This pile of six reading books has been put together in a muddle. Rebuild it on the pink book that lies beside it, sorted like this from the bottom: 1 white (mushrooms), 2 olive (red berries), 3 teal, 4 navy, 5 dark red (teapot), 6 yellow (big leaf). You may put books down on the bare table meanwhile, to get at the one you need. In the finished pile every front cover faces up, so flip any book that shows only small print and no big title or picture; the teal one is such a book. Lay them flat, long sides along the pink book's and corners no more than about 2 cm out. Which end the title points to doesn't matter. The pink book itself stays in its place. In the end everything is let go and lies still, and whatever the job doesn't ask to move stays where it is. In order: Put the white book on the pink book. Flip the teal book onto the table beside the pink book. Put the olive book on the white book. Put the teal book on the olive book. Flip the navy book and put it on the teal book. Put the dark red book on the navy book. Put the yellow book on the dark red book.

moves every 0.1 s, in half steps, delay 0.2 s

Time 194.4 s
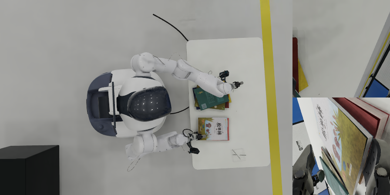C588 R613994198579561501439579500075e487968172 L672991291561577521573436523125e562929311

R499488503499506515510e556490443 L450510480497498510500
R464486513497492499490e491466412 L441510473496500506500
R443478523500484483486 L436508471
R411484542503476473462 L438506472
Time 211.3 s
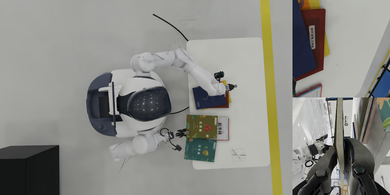C588 R586991205598499518501600503007e458953173 L657980286558580512579441516125e560931330

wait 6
R498508501499500498495
R498514501
R498530501500502500495
R498538501
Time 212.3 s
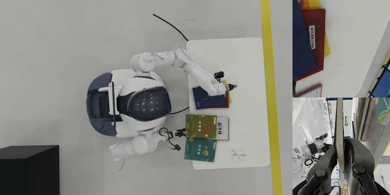C588 R586992205598498517501600503007e458953174 L657980286558580512579441516125e560931330

R499534503
R501524502500502500495
R500510494
R499504485
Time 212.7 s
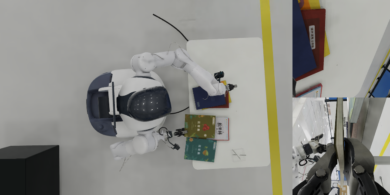C588 R585998206599498516502600503007e460955175 L657980286558580512579441516125e560931330

R501500468
R500502455
R500494449
R501486451
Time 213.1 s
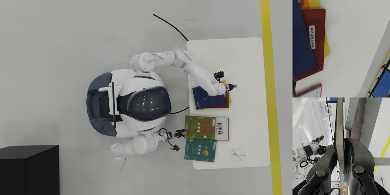C588 R585998201599498515502600504007e460954173 L657980286558580512579441516125e560931330

R519460472498500501495
R536442493497498503495
R566452510498496505495
R588474514499496509495
